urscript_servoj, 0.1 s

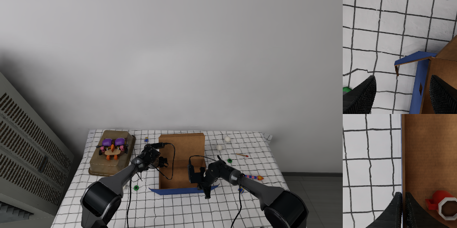R joints 35 93 -53 13 48 -68, 223 -94 87, -2 21 -98, 100 7 0, 3. L joints -29 98 -66 8 51 -46, 325 147 110, 22 4 -97, 21 -98 1, 58. Camera -67 48 936, 69 1 -73, 1 -100 0
servoj([0.6112, 1.6180, -0.9280, 0.2311, 0.8414, -1.1845]) # right
rq_move(248) # right
servoj([-0.5087, 1.7096, -1.1522, 0.1411, 0.8868, -0.8049]) # left
rq_move(106) # left

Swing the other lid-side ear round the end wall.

servoj([0.6137, 1.6356, -0.9061, 0.2296, 0.8120, -1.1885]) # right
rq_move(255) # right
servoj([-0.4945, 1.6932, -1.1054, 0.1154, 0.7692, -0.5854]) # left
